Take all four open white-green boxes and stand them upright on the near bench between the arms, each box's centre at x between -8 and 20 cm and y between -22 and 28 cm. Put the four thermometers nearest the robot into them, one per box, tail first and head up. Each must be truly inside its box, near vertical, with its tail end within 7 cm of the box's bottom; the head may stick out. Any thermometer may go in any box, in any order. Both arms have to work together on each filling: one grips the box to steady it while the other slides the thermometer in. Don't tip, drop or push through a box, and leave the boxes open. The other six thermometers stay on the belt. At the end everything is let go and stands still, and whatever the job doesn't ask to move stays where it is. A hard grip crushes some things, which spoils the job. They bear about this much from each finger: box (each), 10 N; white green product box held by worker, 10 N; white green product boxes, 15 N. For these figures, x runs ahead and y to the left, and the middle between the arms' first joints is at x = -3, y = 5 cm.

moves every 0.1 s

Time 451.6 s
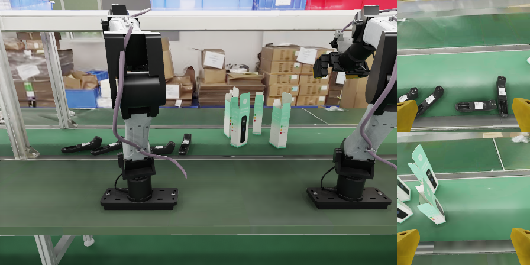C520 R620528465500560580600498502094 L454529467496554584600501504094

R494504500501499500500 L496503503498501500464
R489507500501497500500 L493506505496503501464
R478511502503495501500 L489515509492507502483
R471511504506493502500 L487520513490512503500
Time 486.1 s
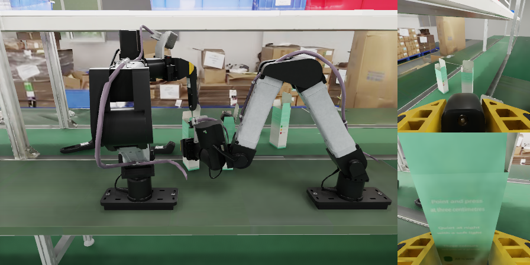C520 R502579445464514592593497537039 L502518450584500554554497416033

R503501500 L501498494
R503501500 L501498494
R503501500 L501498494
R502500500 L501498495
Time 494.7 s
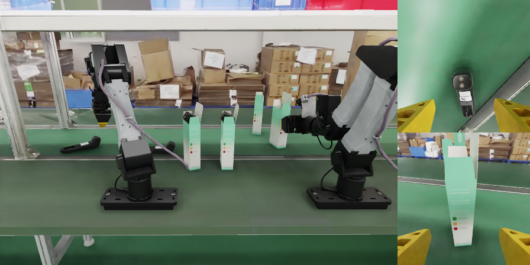C520 R596572476480524595598495522069 L404582492486599500548507412057

R492488517506490503500 L486516495492500506500
R492483515507492503500 L488512497494500505500
R494485513506494502500 L490508499497500504500
R495491511503495502500 L492508501498500503500
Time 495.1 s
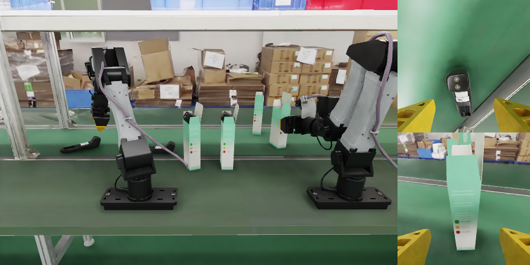C520 R595573479474523594596497527069 L402586490483598494547502412057

R496493511503497502500 L494509501
R497492511503497501500 L494511500
R497493511503498501500 L495513500
R497491511503498501500 L495513499
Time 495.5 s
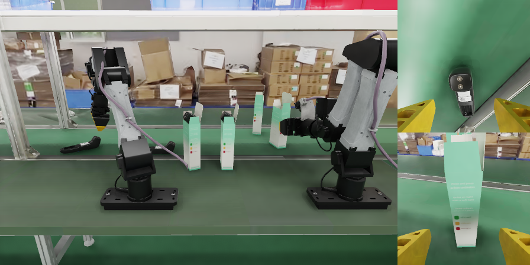C520 R595575479474525593596497528069 L401586491482598495547504412057

R497489510504498502500 L496513497497500501500
R497486510505498502500 L497512497497500501500
R497486510505498501500 L497512497497500501500
R497486509505498501500 L497511497497500501500
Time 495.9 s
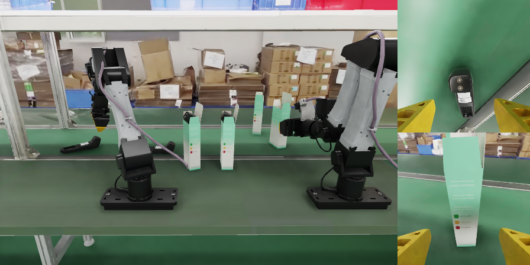C520 R595576479474525593596497528069 L401587491482598495547504412057

R497486509505498502500 L496510497497500501500
R497489507504498501500 L497509497
R498495504 L498507498
R499497502 L498503499
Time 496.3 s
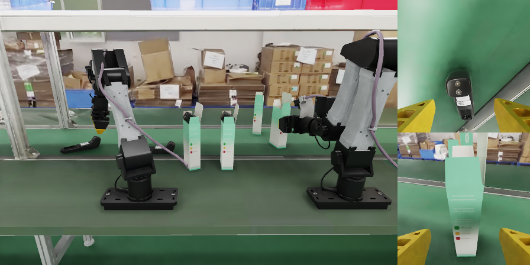C520 R594573482472522594596497529069 L401589490482598492547502412057

R500498501 L499500499
hold
hold
hold
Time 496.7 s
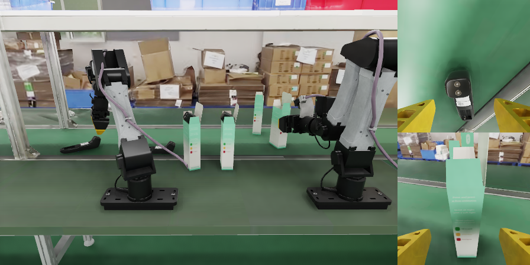C520 R594573482472522593595497530069 L400590490481598492547501412057

hold
R499501509500500501500 L488504502502494501500
R497503517 L478509504504488502500
R497505515 L479508505504488502500
R495506513498500502492 L483511501503490501500
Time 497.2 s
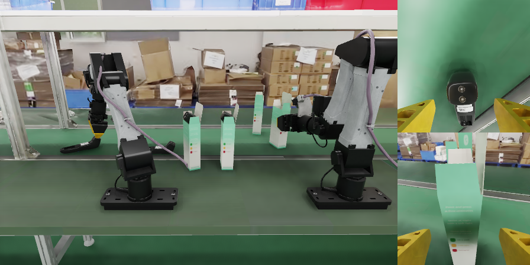C520 R594573486472521594596497529069 L398594490482598491551501414057

R495505511499500502492 L489510500502493501500
R495504512 L494511500502495500500
R494505510 L497515495499496499500
R494505508 L497517493498496498500
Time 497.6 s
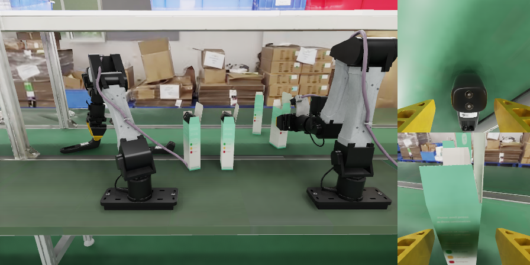C520 R594574490471521594595498530062 L396597490481598492554503416057

R494504505 L497513494499497499500
R495504504499500500490 L499510497
R495503504499501500490 L501508498499499499500
R495503505 L502506501
